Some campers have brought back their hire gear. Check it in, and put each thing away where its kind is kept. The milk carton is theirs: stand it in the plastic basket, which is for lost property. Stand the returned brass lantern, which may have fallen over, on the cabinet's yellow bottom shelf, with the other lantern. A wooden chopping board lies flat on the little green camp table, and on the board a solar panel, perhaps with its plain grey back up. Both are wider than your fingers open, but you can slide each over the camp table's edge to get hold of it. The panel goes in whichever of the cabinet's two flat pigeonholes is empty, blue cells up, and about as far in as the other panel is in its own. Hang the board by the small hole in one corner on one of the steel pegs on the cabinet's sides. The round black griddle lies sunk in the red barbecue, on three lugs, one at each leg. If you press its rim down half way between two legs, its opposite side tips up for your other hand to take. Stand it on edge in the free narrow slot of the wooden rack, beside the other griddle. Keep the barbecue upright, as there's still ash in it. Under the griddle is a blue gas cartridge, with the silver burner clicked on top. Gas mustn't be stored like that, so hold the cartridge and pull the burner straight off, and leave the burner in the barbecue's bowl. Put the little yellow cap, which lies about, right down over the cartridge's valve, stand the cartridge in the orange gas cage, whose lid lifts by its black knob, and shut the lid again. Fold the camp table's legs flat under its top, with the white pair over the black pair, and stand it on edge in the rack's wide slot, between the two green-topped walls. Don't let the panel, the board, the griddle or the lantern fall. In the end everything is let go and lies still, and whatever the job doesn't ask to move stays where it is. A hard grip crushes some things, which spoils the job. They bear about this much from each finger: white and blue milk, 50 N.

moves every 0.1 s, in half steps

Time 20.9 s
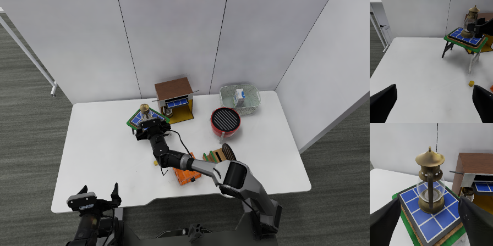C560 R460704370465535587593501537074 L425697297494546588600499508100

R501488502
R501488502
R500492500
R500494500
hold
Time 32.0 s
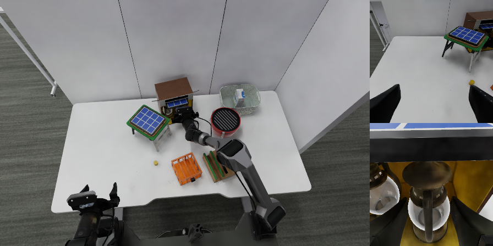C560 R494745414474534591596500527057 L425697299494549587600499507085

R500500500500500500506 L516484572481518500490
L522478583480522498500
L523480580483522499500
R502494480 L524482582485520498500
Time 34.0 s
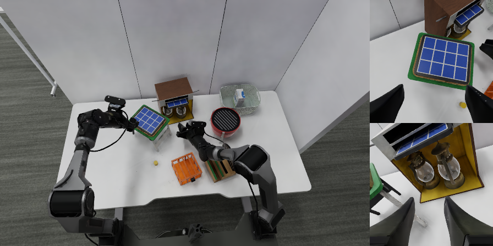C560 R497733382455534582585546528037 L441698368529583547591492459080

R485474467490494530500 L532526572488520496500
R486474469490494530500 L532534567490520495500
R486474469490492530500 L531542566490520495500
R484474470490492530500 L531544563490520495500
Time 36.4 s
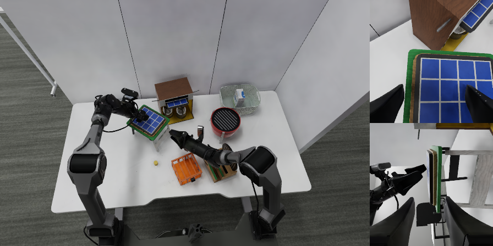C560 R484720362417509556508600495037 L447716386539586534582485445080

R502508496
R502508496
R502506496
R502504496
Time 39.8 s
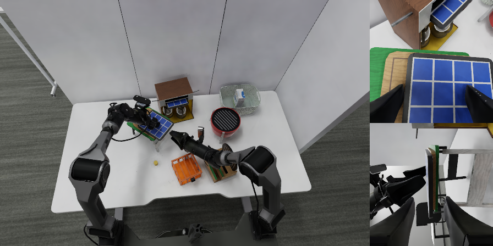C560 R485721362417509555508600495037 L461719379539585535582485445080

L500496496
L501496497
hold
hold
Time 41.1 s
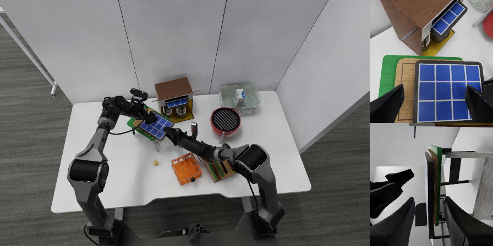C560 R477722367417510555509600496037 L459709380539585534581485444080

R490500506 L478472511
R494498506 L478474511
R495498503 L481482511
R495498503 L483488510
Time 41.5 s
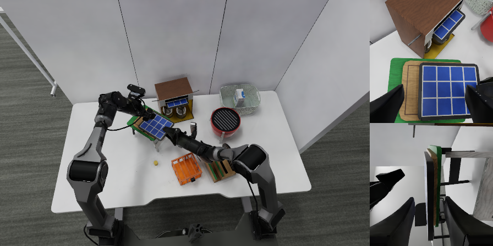C560 R477722367417510555509600495037 L457703381539585535581485444080

R495492503498500501472 L486498508
R498488504498500501472 L488506507
R498484504498500501486 L489510509
R498480501 L489510509
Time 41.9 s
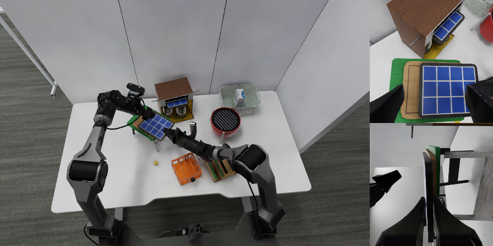C560 R476722368417511555509599494009 L457702381539585535581485444080

R498478501501500502491 L489510509
R498480501501500502491 L491510508
R500488500500500500494 L496506505
R502496499499500498494 L498502504
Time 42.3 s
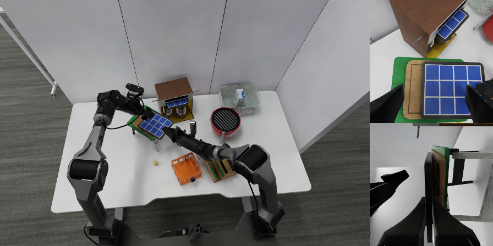C560 R476719368417509555508600495007 L456703381539586534582485445080

R502498499499500498494
hold
hold
hold
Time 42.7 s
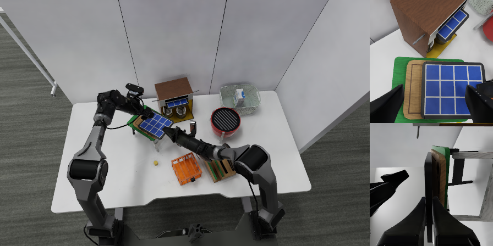C560 R476719368417510555508599494007 L455703381539586534582485445080

hold
hold
hold
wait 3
R502470499501500502494
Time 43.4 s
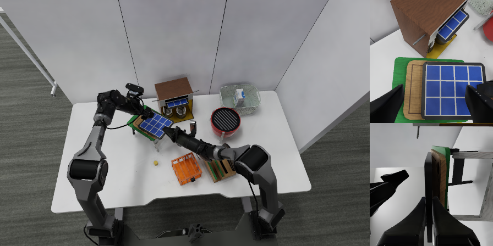C560 R476719368417511555509599494007 L455703382539586534582485445080

R503440498501502502494
R519442496504518507494
R533448496508532514494
R540466497511542514494
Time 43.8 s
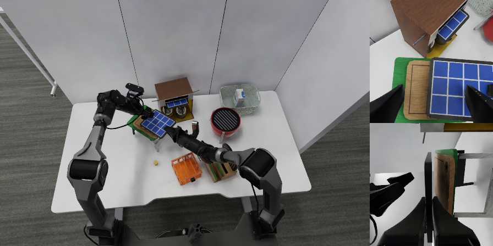C560 R479715366423512563509599492007 L455703382539586534582485445080

R548478501512548516494
R548478506513550513495
R549476508513552511495
R550476509509552506494
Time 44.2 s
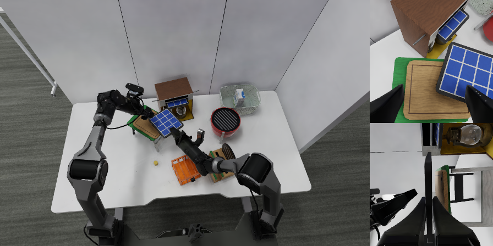C560 R486716366441508581503600492007 L455703382539586534582485445080

R550478509507552503494
R551480511503552501495
R550476514502552499494
R546472526502550499495
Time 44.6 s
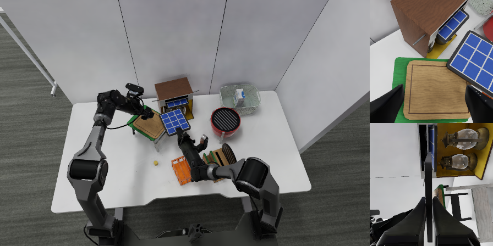C560 R493716366465512593503599488007 L455703382539586534582485445080

R542472535499550498495
R530476526502534499495
R518486526503522498494
R508492528505512497495
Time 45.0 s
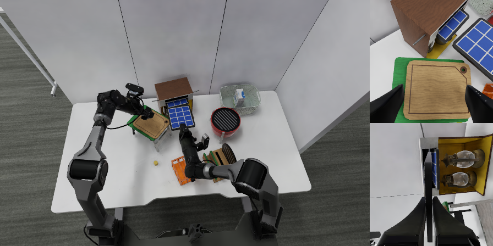C560 R497714370480514597501599486007 L455703382539586534582485445080

R503490531505510497494
R504490530505508497494
R505492527503508498494
R504496526503506498494
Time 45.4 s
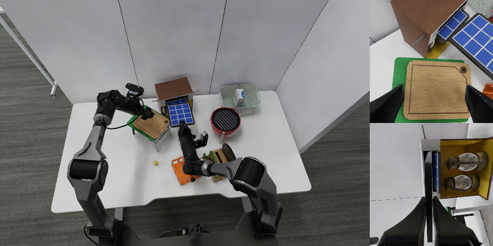C560 R497714373483514597501599486007 L455703382539586534582485445080

R504496526503506498494
R504496526503506498494
R503494520503506498494
R503492512503504498494
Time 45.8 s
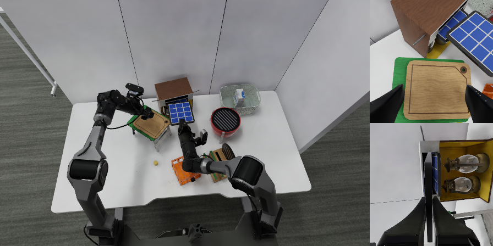C560 R497715376484515597501599485007 L455703382539586534582485445080

R503492510505504497495
R505492509505504497495
R505490509506504499495
R505490509506504499495
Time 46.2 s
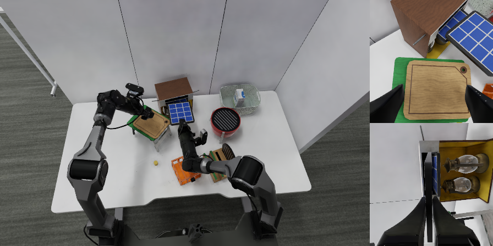C560 R497715376484515597502599485007 L455703382539586534582485445080

R504490507504504500494
R503492505
R504494502
R503498501
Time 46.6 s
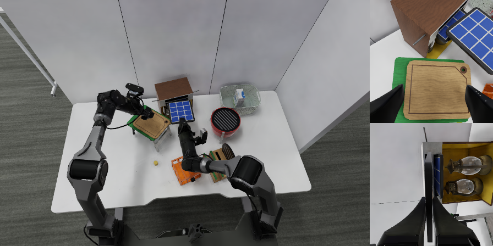C560 R497714377485513598502599487007 L455703382539586534582485445080

hold
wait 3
R498500504
R495500510501502502495
R494502513
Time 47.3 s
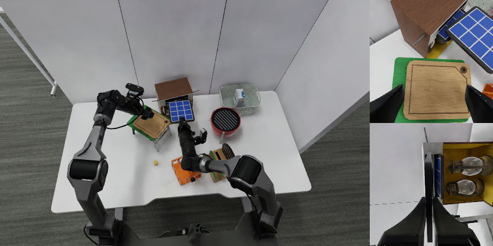C560 R497714378486513598501599487007 L455703382539586534582485445080

R495502515
R495502515501502502495
R493500516
R495500510
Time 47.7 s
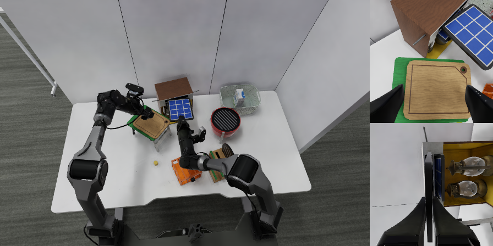C560 R496714380487512598500599488007 L455703382539586534582485445080

R499500505
hold
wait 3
R492500502499498498494
R488498503500494496495
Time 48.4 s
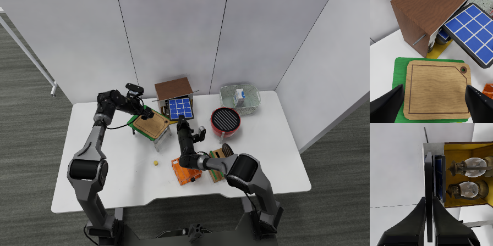C560 R496714381487512598501599488007 L455703382539586534582485445080

R479500501498494497495
R477502497
R479500496
R486502497
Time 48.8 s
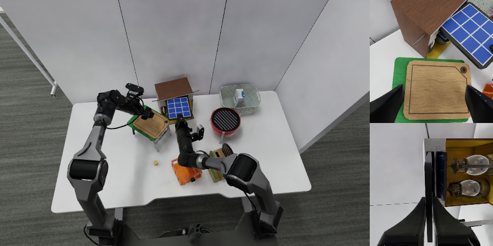C560 R494713382486512598502599488007 L455703382539586534582485445080

R490502495
R493504500
R494504506500498500495
R494504509
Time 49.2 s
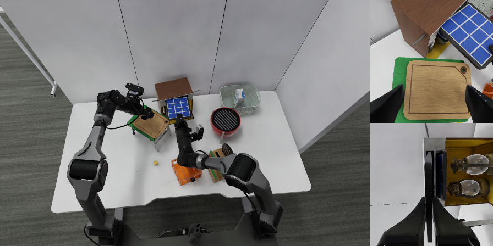C560 R494714382486512598502599488007 L455703382539586534582485445080

R492504510
R492502514503498501495
R492500514
R492500507
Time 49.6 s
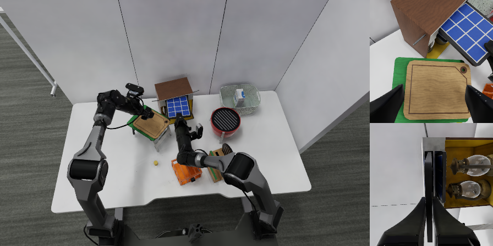C560 R493715384487512598502599488007 L455703382539586534582485445080

R495498503
R495498499
R495498499
R495498499
R495498499
R496498500
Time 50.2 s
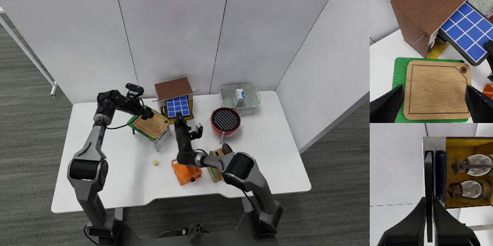C560 R493715384486511598502599489007 L455703382539586534582485445080

hold
hold
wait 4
R504502514500490500495
R510502529503480501495
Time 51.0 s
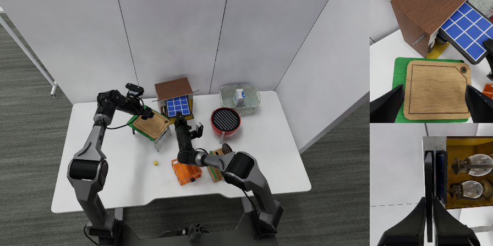C560 R493715386484511598502599489007 L455703382539586534582485445080

R510504540504476500495
R508504544507476500495
R499500548508484502495
R492504549508492502495
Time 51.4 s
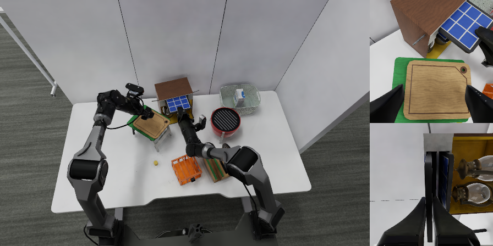C560 R494715394471507596502600493007 L455703382539586534582485445080

R490506548508498502494
R489504544508502502495
R491500536507502503494
R494500529505502501495
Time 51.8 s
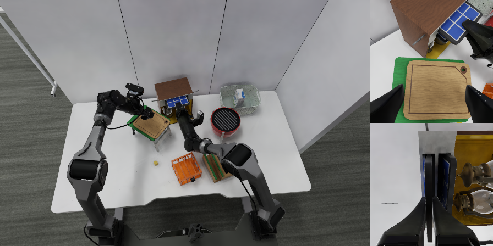C560 R492717401471504596501600496007 L455703382539586534582485445080

R496500524
R496500521504500502495
R499500517
R498502515504502502494
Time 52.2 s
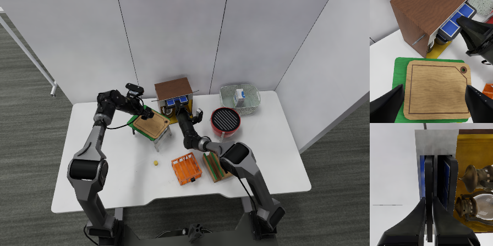C560 R491718405471502596500600498007 L455703382539586534582485445080

R499504514
R500504512
R502502508
R502502503
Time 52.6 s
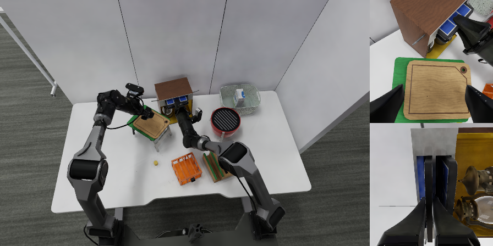C560 R490718406471501596500600499007 L455703382539586534582485445080

hold
hold
R504500500
R504500500
R504500500
R504500500
R504500500
R503500501
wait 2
R503500501502500499514 L491524505
R503500501502500499512 L486548511
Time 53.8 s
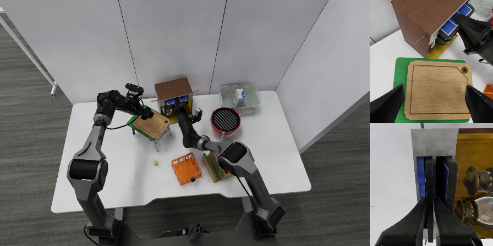C560 R490718407471500596500600500013 L455705382538586535582486445080

R502500499502500499507 L484574512
R499506498 L489588509
R497508499 L494576506
R503508475 L499544503
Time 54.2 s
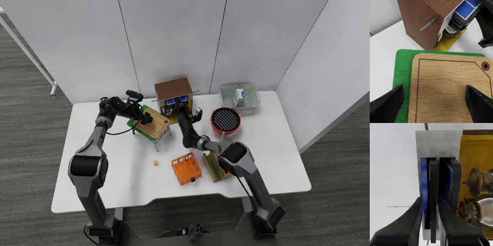C560 R491718406472499596500600501017 L452717384538586534582485445080

R509510450 L501518502
R516504427498496501519 L502504499
R514496415498492501519 L503502498
R508496439498494501510 L502502496
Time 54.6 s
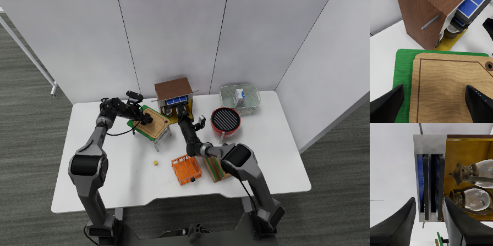C560 R494720396470502595502600499035 L452718384538586535582486445080

R499490440498482501500 L502502496
R492486430498470501500 L502502496
R492486441500474500500
R486486443500470500500
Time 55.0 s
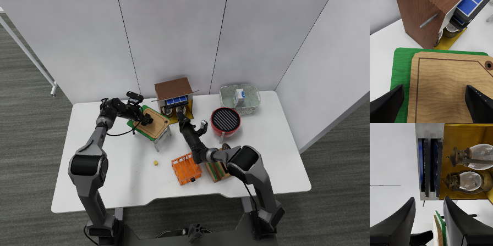C560 R493719386458504591503600497036 L452719384539586534582485445080

R484486439498464501500
R480490428497456499500
R479492426496454498500
R480502433495458496500
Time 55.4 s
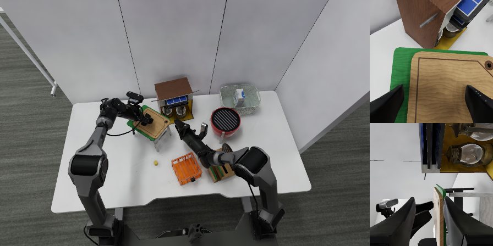C560 R489718374437505578504600497036 L452719384539586534582485445080

R483508440493464497500
R486512450493470497500
R493506469496482498500
R495506477497486499500
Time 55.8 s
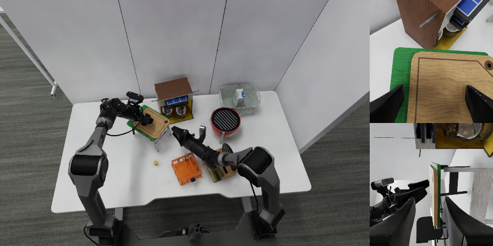C560 R487720367426508566507600495036 L452719384539586534582485445080

R497506480497488499500
R499506482497488499500
R497504483498488501500
R498502485498490501500
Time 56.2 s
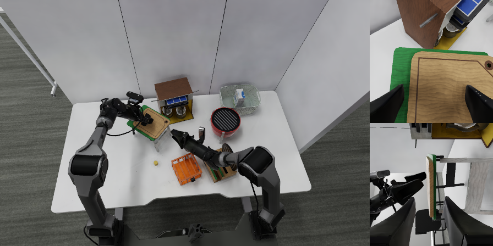C560 R486722363421510560508600494036 L452719384539586534582485445080

R498504485498490501500
R498506485498492501500
R498506489500494500500
R501504495
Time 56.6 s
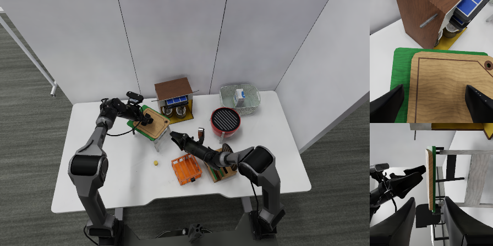C560 R485722361418509557508600495036 L452719384539586534582485445080

R502504499
R503506501
R503504501
R504504502
R503504501
R503504501
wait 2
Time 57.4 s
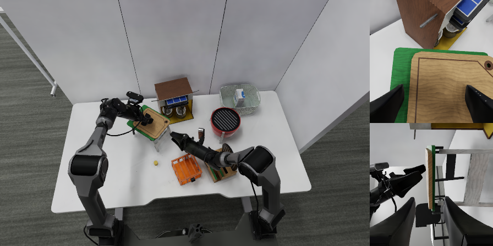C560 R485722361418510556508600495036 L452719384539586534582485445080

hold
L503506501
L504510500
L504510500
L504506500
L511504495
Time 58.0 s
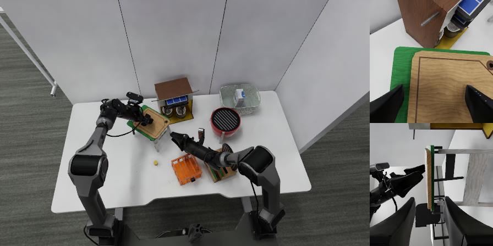C560 R485722361418510556508600495036 L452720384538586535582485445080

L516504492
L523502488
L527500486
L527500486
